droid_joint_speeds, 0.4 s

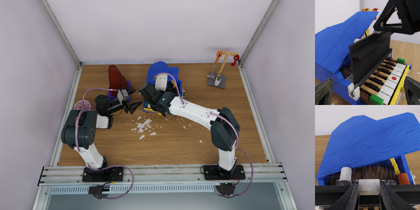R joints 53 111 92 -32 52 40, 393 -2 212, 86 -16 -48, -15 -99 6, 22. L joints -4 102 31 70 60 -1, 361 134 169, 44 -90 0, -90 -44 2, 79. Camera -146 26 968, 50 0 -87, -1 -100 -1

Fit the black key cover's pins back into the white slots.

[0.00, 0.00, -0.01, 0.01, 0.00, 0.00, 1.00, 0.00, 0.00, 0.00, 0.00, 0.00, 0.00, 0.11]
